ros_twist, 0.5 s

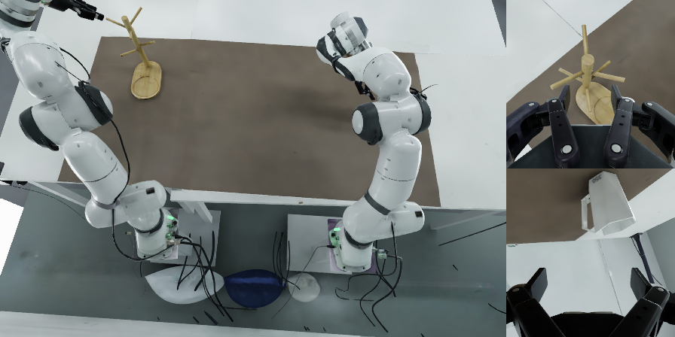R 522 -493 186, -62 -63 -46, 58 -77 27, 88. L 678 621 360, 40 -50 -77, -71 -70 8, 53. Camera -212 0 1186, 35 1 -94, 6 -100 1

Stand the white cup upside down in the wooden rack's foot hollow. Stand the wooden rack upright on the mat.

right_twist: {linear: {x: 0.008, y: -0.093, z: -0.042}, angular: {x: 0.11, y: 0.24, z: -0.02}}
right_gripper: {position: 0.088}
left_twist: {linear: {x: 0.026, y: -0.004, z: -0.037}, angular: {x: -0.09, y: -0.15, z: -0.19}}
left_gripper: {position: 0.053}
